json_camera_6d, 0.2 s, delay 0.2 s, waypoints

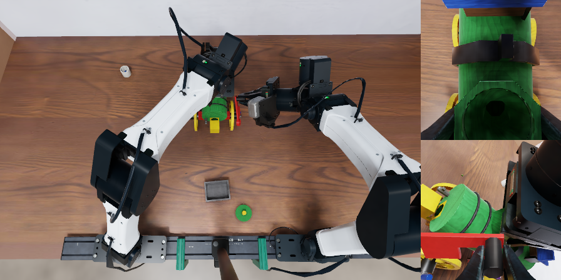R 90 -110 660, -87 -11 48, -15 -87 -46, 11. L 11 -160 720, 1 -17 99, 100 -1 -1, 52. Camera 794, 0 -34 -94
{"right": {"position": [0.090, -0.110, 0.660], "rotation": [-0.466, 0.474, -0.747, -0.147, -0.874, -0.463], "gripper": 0.011}, "left": {"position": [0.011, -0.160, 0.720], "rotation": [-0.012, -0.985, -0.171, 1.000, -0.010, -0.010], "gripper": 0.052}}

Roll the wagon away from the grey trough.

{"right": {"position": [0.090, -0.111, 0.660], "rotation": [-0.462, 0.473, -0.750, -0.148, -0.875, -0.461], "gripper": 0.000}, "left": {"position": [0.012, -0.163, 0.720], "rotation": [-0.009, -0.985, -0.171, 1.000, -0.007, -0.013], "gripper": 0.036}}
